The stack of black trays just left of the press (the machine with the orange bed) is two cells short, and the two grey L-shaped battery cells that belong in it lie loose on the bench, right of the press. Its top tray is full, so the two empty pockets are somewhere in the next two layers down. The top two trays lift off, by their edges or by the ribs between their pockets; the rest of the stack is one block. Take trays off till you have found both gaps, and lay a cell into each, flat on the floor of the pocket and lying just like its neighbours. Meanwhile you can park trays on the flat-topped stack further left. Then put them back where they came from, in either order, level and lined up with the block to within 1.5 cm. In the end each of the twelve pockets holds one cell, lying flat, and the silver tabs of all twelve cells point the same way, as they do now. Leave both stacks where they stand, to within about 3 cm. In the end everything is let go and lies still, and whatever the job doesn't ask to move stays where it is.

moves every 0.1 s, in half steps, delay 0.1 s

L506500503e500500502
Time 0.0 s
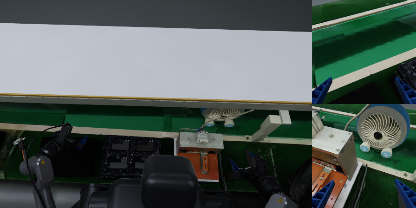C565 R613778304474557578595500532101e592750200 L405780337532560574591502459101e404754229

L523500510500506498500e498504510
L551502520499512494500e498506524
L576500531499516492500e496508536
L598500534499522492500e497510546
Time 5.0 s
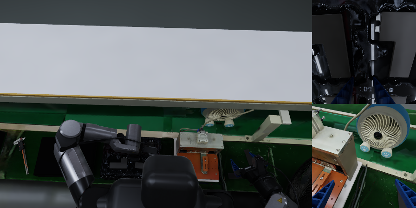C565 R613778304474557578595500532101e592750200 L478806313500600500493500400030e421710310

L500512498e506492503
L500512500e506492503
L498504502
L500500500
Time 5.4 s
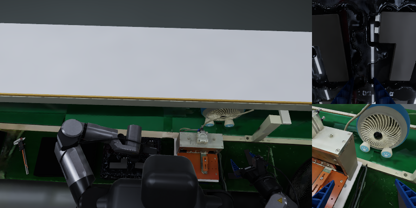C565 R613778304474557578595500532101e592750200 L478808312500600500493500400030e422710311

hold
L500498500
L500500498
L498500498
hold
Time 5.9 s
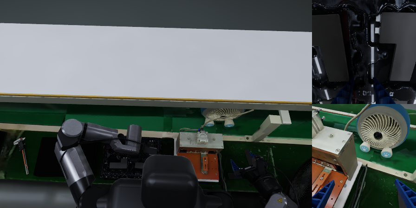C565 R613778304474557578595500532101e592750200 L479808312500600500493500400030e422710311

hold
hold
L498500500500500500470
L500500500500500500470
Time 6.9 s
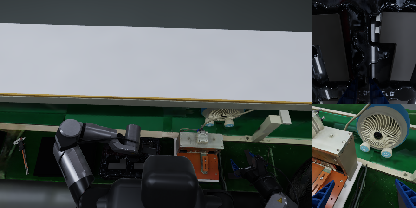C565 R613778304474557578595500532101e592750200 L476805312499600499493499400017e419707309

L422432518
L408434520
L412434518
L410434518
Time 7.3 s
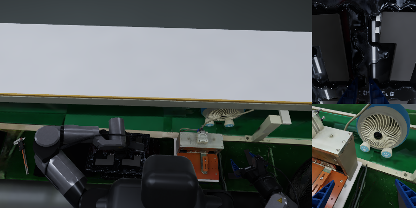C565 R613778304474557578595500532101e592750200 L460792315499600499492499400017e406696298

L410436518
L410436518
L408436520
L408436520
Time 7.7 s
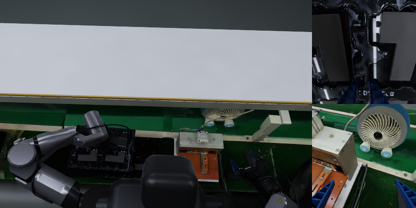C565 R613778304474557578595500532101e592750200 L441779317500600499492499400017e394688282

L408436518
L424446516502496498490
L443458515
L472476508
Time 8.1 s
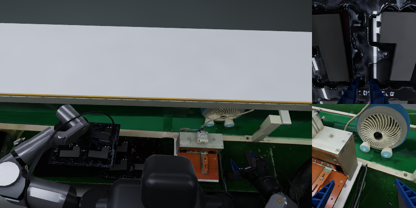C565 R613778304474557578595500532101e592750200 L424767320500600499493499400017e390684269

L493490505
L502498502
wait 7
L497506504498498498490e499502504
L490528511497498495490e499508508
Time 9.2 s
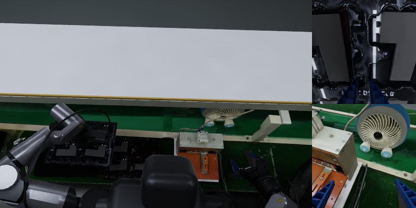C565 R613778304474557578595500532101e592750200 L421766321501600500494500400017e389684268

L479558517495498491490e498516512
L461588516496498489490e496522512
L440610511498496489490e494528509
L415626498497494495490e492534509
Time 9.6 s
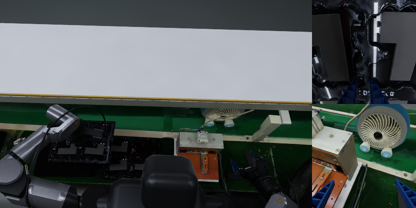C565 R613778304474557578595500532101e592750200 L416779325508600500494500400017e389688270

L393634485e493540507
L380632466499496506490e491540503
L377620448498498510490e491536494
L384598439498500512490e493534495
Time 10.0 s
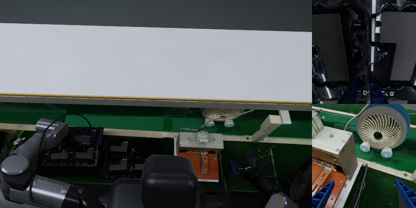C565 R613778304474557578595500532101e592750200 L394804323507600501495502400017e387695271

L408574445498500512490e493526493
L442544460497500508490e497518495
L477518480e498508500
L497504495
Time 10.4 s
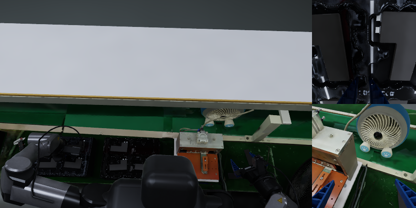C565 R613778304474557578595500532101e592750200 L378817315500600500495500400017e386700269

hold
hold
hold
L500506498
L500510500
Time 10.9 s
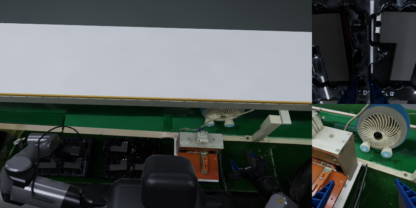C565 R613778304474557578595500532101e592750200 L378817314500600500495500400017e386700270

L498510500
L499508496
L499508496
L498510498
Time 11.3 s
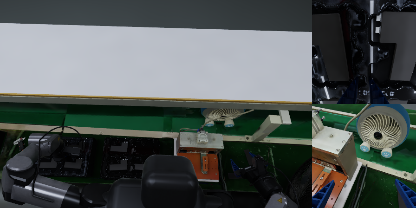C565 R613778304474557578595500532101e592750200 L378819315501600500495500400017e386701270

L496510497
L496510497
L499510496
L499510496
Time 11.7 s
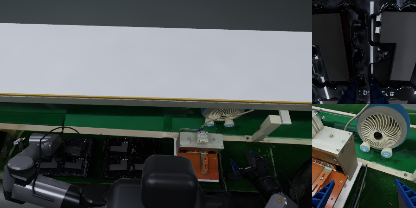C565 R613778304474557578595500532101e592750200 L378820315501600500495500400017e386702271

L499508496
L499504496
L499502496
L499502496
L499502496
L498502498
L498502498
L500500500
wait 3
L500500500500500500514
L500500500500500500513
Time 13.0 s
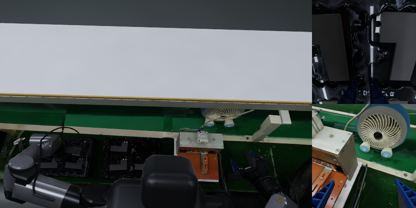C565 R613778304474557578595500532101e592750200 L378821315501600500495500400018e386702271

L500500500500500500510
hold
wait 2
L510476500
L518452499
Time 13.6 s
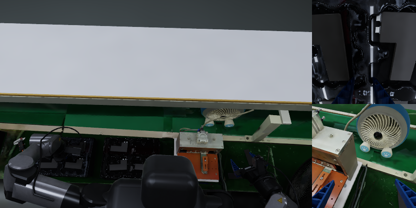C565 R613778304474557578595500532101e592750200 L379821314500600500495500400028e386701271

L551438500
L579438499
L593438499502502498500
L591436499
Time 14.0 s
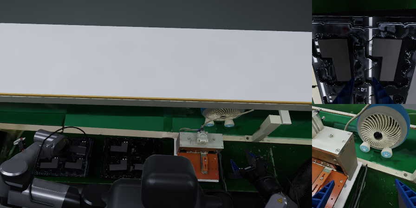C565 R613778304474557578595500532101e592750200 L390809313500600499496499400028e386694267

L591436499502500500500
L591438501
L593438501
L591438501502500498500
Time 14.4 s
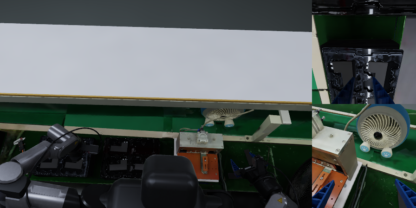C565 R613778304474557578595500532101e592750200 L409797311500600499498499400028e387689265

L575450502
L561462502
L532480501
L512492502
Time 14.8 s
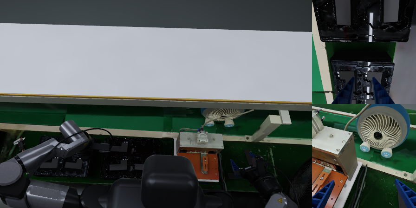C565 R613778304474557578595500532101e592750200 L422788311500600500498500400028e388688266

hold
hold
R504504503e502502502
R515516508498502502500e506506511
R529532519498504502500e515510523
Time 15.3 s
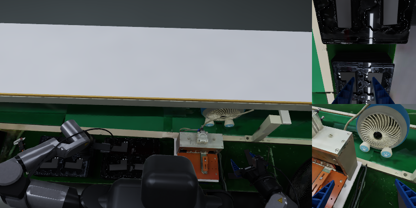C565 R614778305474557578595500532101e592751201 L423787311500600500498500400028e388688267

R540546527495506503500e519514531
R549560532493508503500e526516543
R552574539489508502500e528518551
R554586539488508502500e531516560
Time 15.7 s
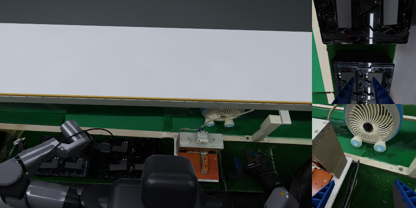C565 R623790310477561576596503527101e596753208 L423787311501600500498500400028e388688267

R554590539486506500500e532514566
R553596535480506497500e533512570
R549596532478504496500e533506574
R546592528479502495500e531502574
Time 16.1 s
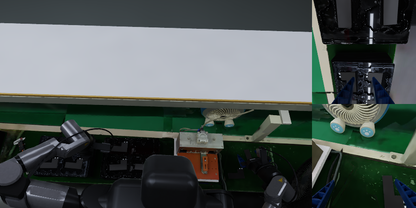C565 R635810316482571568598505521101e603756221 L423787311501600500498500400028e388688267

R545586519479502493500e527498569
R543576511477502492500e524496567
R540564502477500492500e521492560
R534550501481500493500e516490551
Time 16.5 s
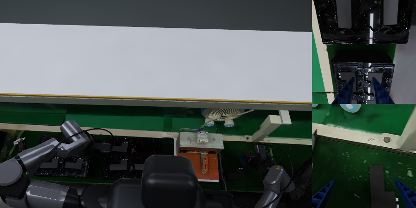C565 R644828318487582555598503519101e608755234 L423787311501600500498500400028e388688267

R531538497485500492500e512492540
R523526496489500494500e507494530
R514514498492500497500e505494519
R506504503e503496509
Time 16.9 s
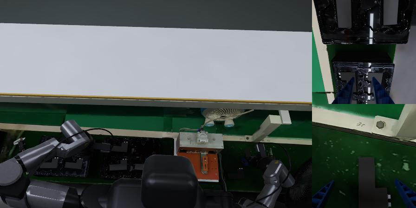C565 R650835317491588546598500519101e610754242 L423787311501600500498500400028e388688267

hold
hold
hold
hold
R502502500500500500460
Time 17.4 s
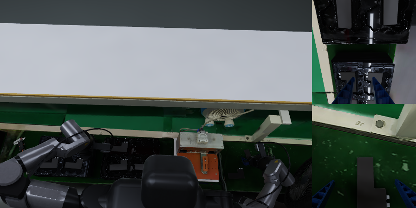C565 R650835317491589546598500519101e610754243 L423787311501600500498500400028e388688267

R502506500500500500460
R500508502502500500460
R498506502502500500479
R498508502500500500492
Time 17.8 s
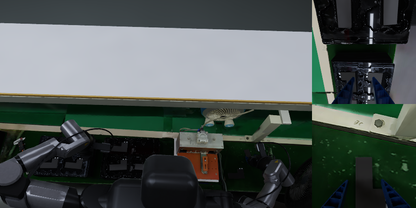C565 R651836317491588546598500519051e610754243 L423787311501600500498500400028e388688267

R500508502
R498508502
R498508500
R498510500
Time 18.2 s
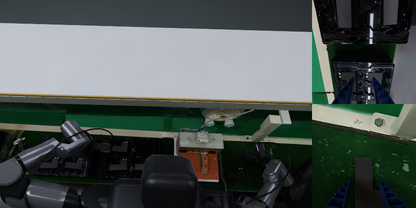C565 R651837317492588546598499519047e610754244 L423787311501600500498500400028e388688267

R496510499
R496506501
R498506502
R498508500
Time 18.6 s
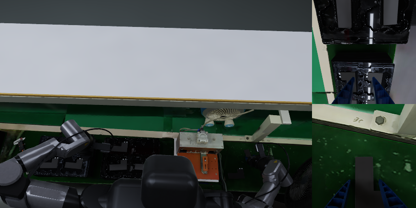C565 R651839317492588546598500519047e610754245 L423787311501600500498500400028e388688267

R498506500
R498506500
R498506502
R496506501
